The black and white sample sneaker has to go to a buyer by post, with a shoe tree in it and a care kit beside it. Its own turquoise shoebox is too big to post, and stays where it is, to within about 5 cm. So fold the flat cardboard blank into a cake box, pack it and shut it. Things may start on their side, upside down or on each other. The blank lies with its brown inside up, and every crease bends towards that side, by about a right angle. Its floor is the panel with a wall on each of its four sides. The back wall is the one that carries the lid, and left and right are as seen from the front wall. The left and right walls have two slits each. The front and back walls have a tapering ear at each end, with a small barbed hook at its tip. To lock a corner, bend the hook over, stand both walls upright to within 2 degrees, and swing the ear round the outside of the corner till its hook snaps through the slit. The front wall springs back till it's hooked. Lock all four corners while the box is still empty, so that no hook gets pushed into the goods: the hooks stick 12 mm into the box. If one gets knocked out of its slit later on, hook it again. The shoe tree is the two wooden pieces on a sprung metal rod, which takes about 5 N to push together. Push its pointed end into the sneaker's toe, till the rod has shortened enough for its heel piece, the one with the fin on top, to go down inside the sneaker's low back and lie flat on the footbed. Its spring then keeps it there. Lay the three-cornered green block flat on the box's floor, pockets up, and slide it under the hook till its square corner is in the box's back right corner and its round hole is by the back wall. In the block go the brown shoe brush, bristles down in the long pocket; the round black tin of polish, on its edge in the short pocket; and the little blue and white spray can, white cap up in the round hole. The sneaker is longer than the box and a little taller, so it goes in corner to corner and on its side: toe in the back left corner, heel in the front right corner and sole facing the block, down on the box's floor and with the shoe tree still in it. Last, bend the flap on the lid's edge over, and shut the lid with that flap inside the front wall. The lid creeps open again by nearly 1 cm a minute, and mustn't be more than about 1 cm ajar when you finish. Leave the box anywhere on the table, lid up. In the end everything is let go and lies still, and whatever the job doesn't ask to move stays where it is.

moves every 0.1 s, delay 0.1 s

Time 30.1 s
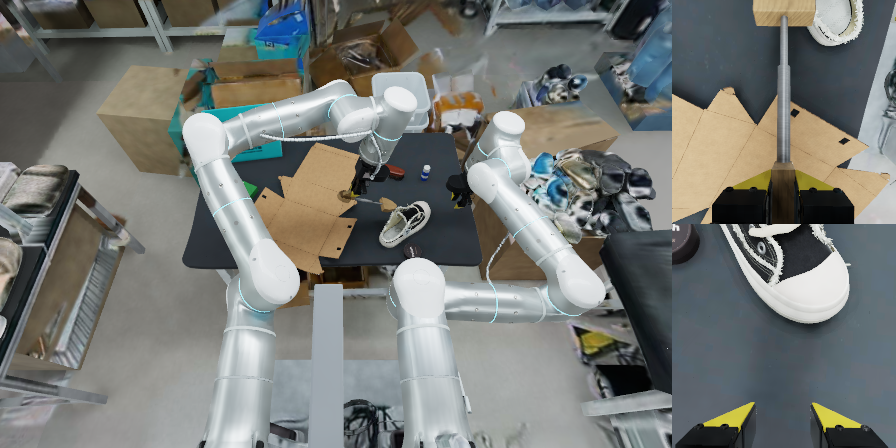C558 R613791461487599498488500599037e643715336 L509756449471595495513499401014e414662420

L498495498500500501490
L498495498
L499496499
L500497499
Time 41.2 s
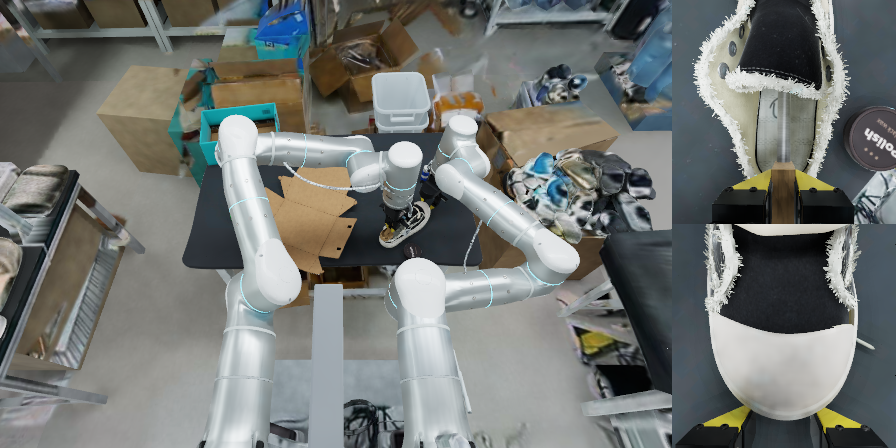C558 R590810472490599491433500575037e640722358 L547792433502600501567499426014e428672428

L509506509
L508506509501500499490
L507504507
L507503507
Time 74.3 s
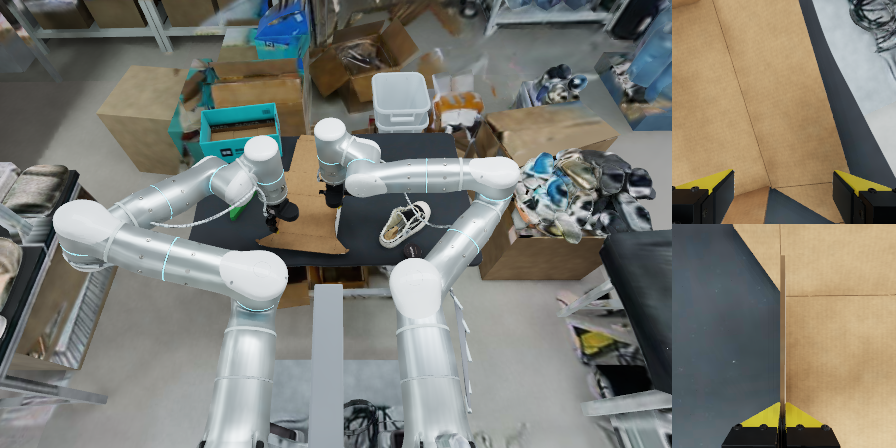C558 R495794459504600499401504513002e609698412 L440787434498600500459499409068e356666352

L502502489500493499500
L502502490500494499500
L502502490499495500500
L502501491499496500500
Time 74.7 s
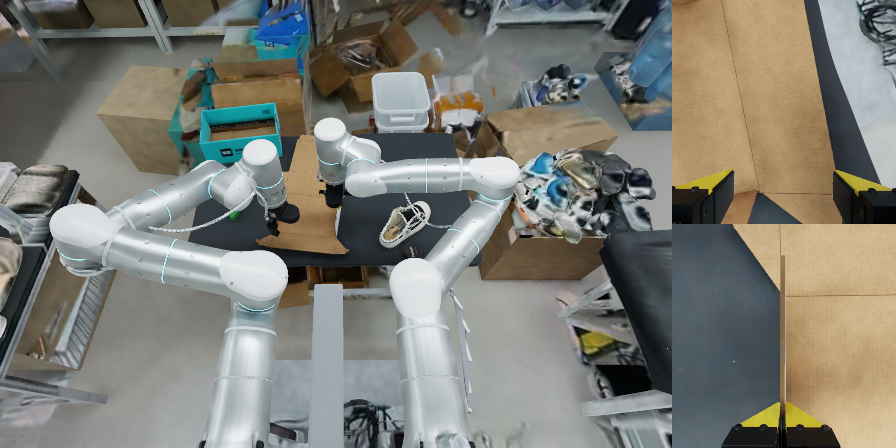C558 R495794459504600499401504513002e609698412 L441788432499600500467500405068e356666349

L503501492500496499500
L503501493500496499500
L502501493500497499500
L502501493500497500500
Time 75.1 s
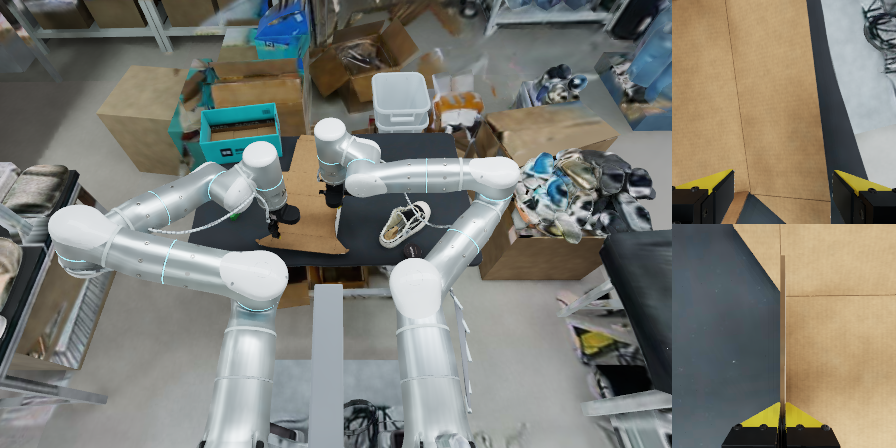C558 R495794459504600499401504513002e609698412 L441788430499600500474500403068e356666348

L502501493499497500500
L502501494499498499500
L502501494500497499500
L502501494500497499500
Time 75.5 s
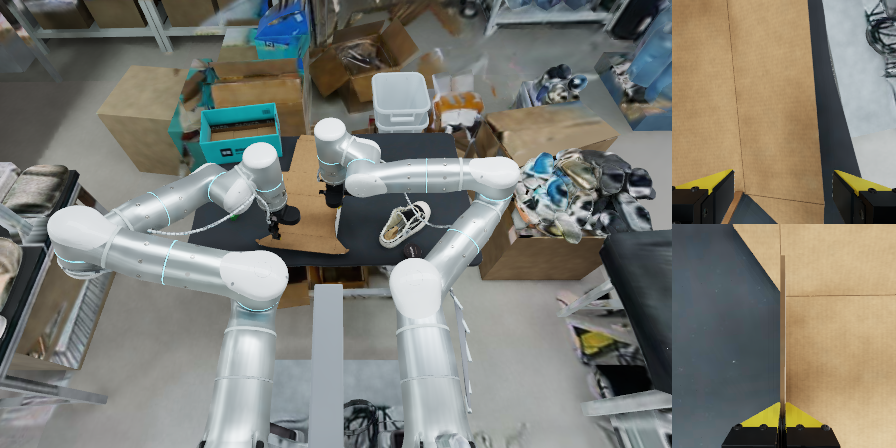C558 R495794459504600499401504513002e609698412 L441788428499600500478500402068e356665347

L503501493500498500500
L503501494500497500500
L503501494499497499500
L502501494499497499500
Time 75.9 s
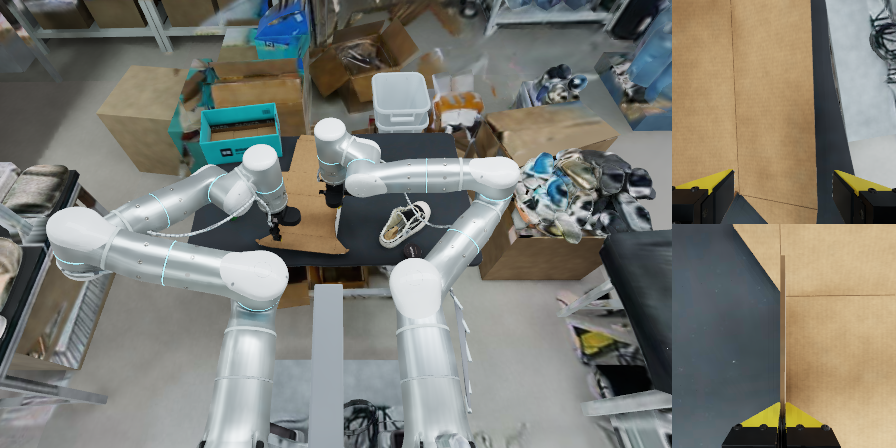C558 R495794459504600499401504513002e609698412 L441788427499600500483500402068e356665346

L502501494
L502501494500497499500
L502501495
L501501496
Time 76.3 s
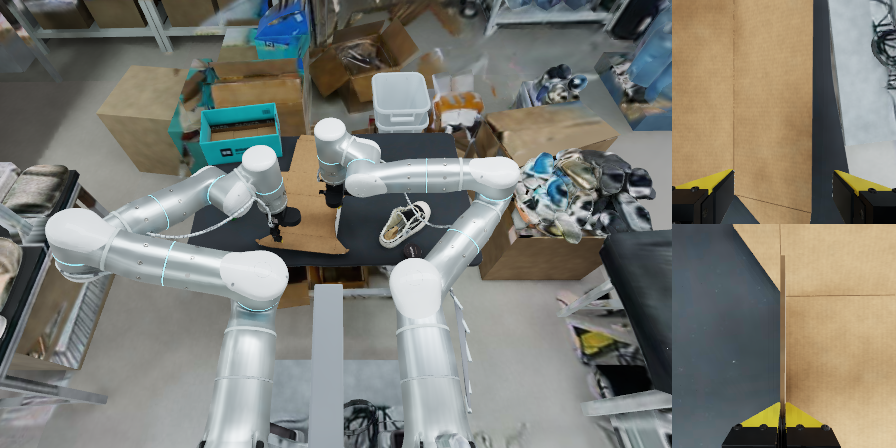C558 R495794459504600499401504513002e609698412 L441788426500600500487500401068e356665345

L502500497
L502500497
L502500498
hold
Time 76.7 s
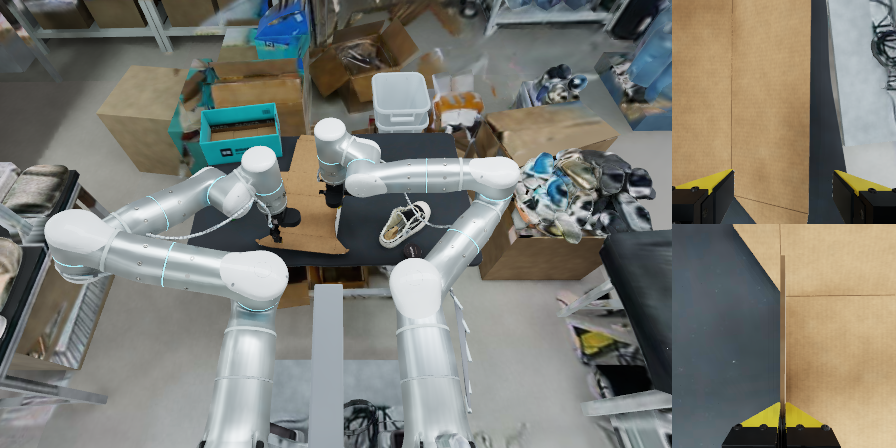C558 R495794459504600499401504513002e609698412 L442788425500600499487500401068e356665344

hold
hold
L501506500500500500512
L501512501500500500512
L500516500499500500507
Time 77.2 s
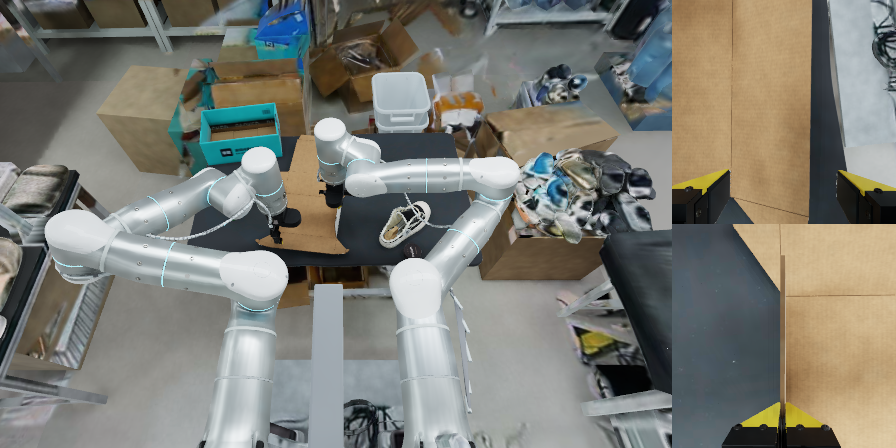C558 R495794459504600499401504513002e609698412 L442789425500600500487500401076e356666345

L500516501
L500516502
L500516501
L500516501
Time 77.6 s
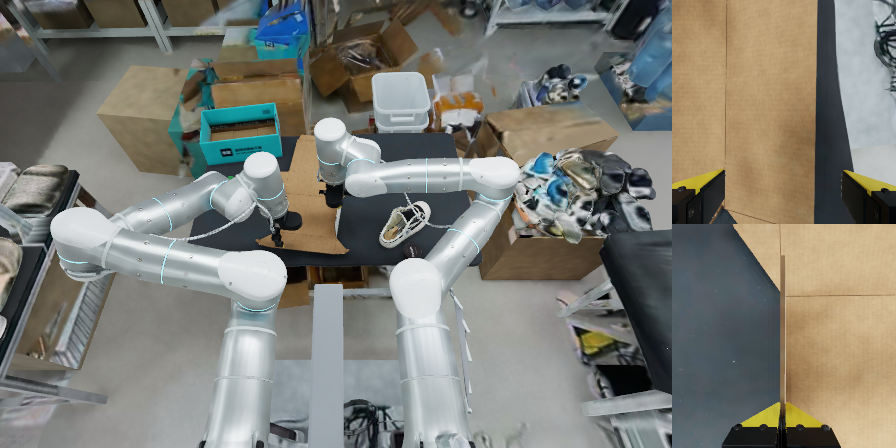C558 R495794459504600499401504513002e609698412 L442795426501600499487500401080e355669348

L500516501
L500516501
L500516501
L500517501
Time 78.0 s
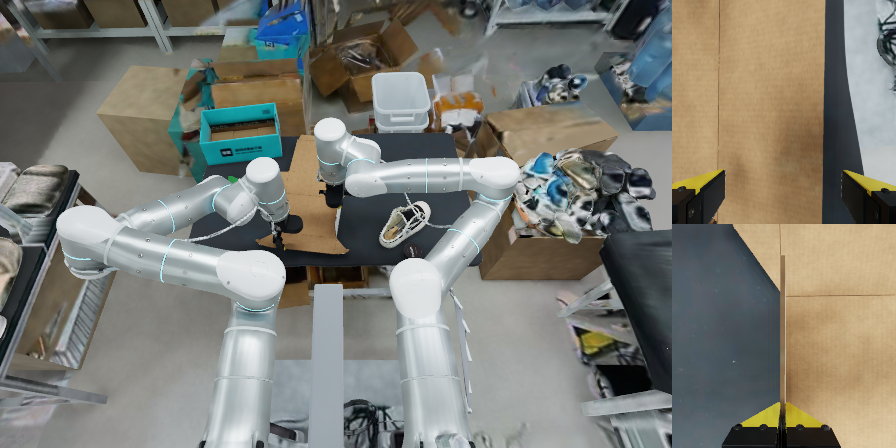C558 R495794459504600499401504513002e609698412 L442800426501600499487500401080e354672351

L500512501
L499511500
L499513501
L499516501
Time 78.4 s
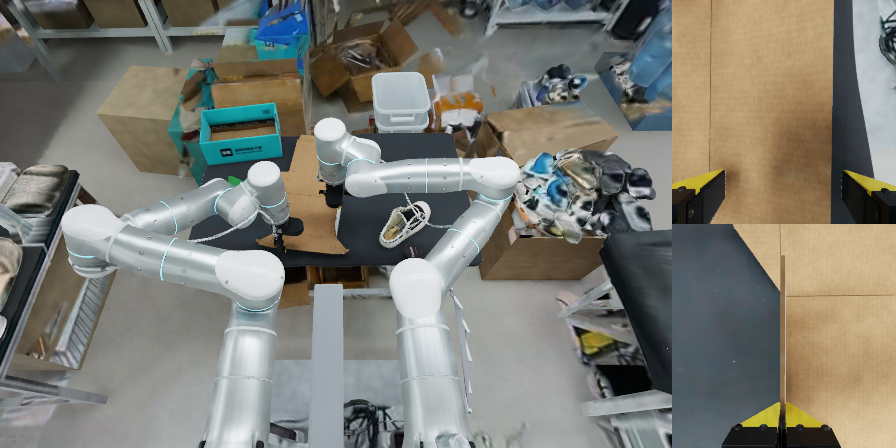C558 R495794459504600499401504513002e609698412 L442806426501600499487499401080e353675354

L499510500500501501485
L499504500500500501485
L500501501500500500492
hold
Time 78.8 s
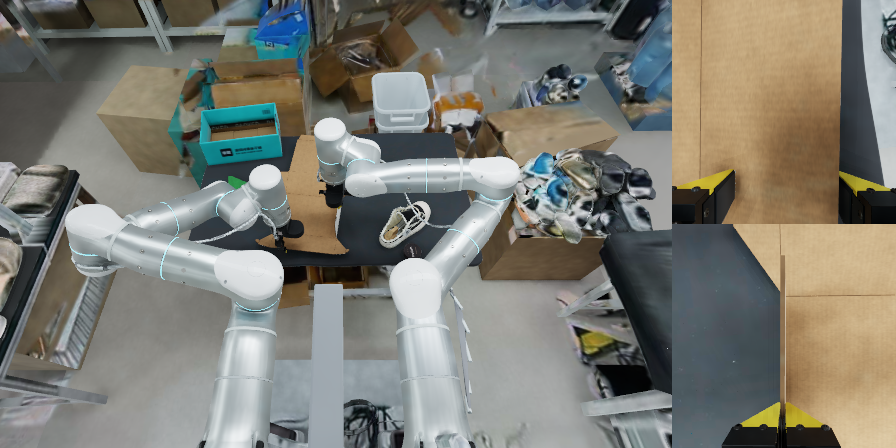C558 R495794459504600499401504513002e609698412 L442809426500600499487499401066e353677355

hold
hold
L500496499500500500484
L500491498500500500484
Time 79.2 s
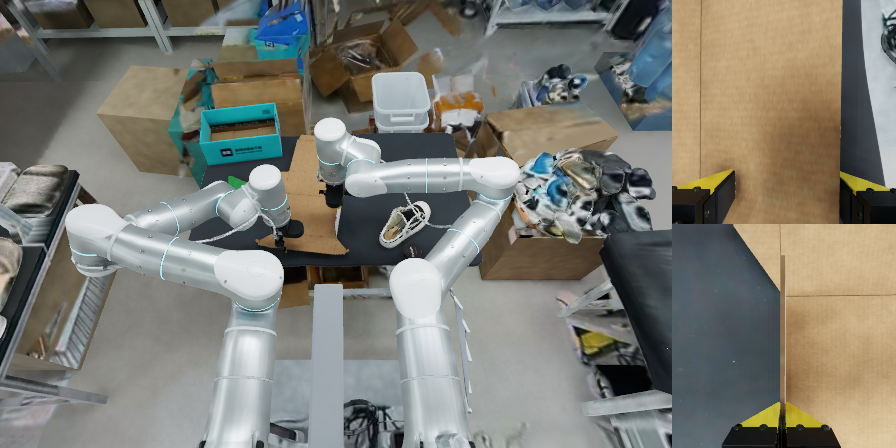C558 R495794459504600499401505513002e609698412 L442809426500600499487499401064e353677355

L500487499500500500477
L500485501501500500483
L500484504501500500481
L501483507501500500486
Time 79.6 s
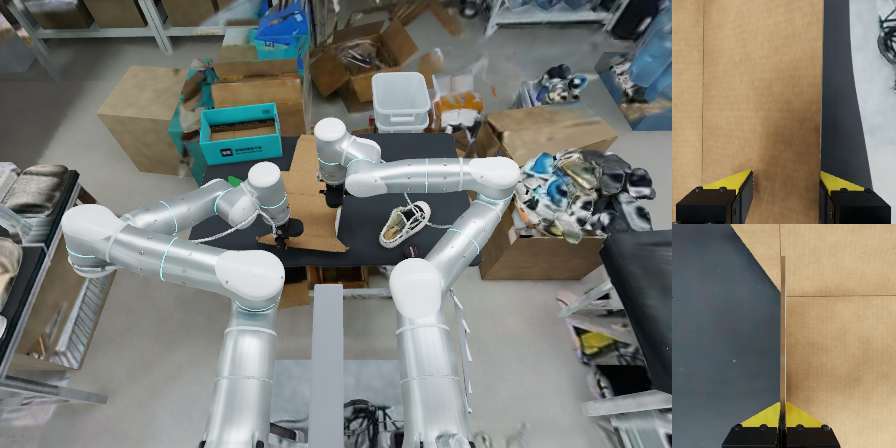C558 R495794460505600499401505513002e609698412 L442805425500600499487499401039e354674354

L501487508501500500492
L501488510501501500489
L501487511501500500491
L500488513501500500495
